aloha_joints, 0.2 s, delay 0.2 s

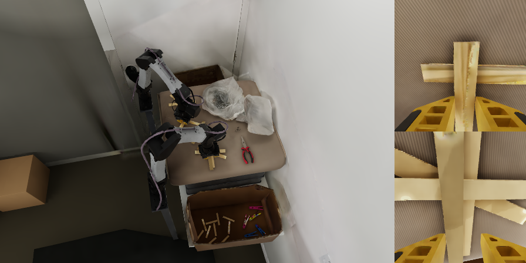R joints 23 100 60 -43 4 -63, 306 -195 34, 16 -1 -99, 98 -8 16, 31. L joints -50 107 67 -52 1 -105, 205 65 19, -2 1 -100, 82 -57 -2, 18. Camera 107 -809 1262, 11 53 -84, 98 -21 0
[-0.872, 1.869, 1.173, -0.901, 0.016, -1.833, 0.19, 0.393, 1.737, 1.053, -0.746, 0.077, -1.097, 0.33]

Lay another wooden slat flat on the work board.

[-0.872, 1.874, 1.168, -0.892, 0.016, -1.833, 0.14, 0.405, 1.787, 1.036, -0.713, 0.079, -1.075, 0.33]
